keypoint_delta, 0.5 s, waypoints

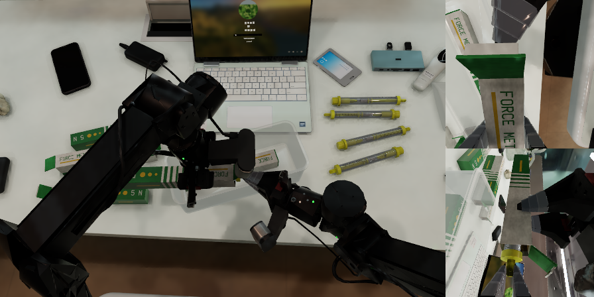R 2 680 281, -86 9 51, -10 -99 1, 8. L -80 671 287, 15 99 -2, -4 -1 -100, 32. Camera 850, -6 89 45, 100 7 0

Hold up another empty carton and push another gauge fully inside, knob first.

R497493500500494500501507500 L500500500500500505500500495
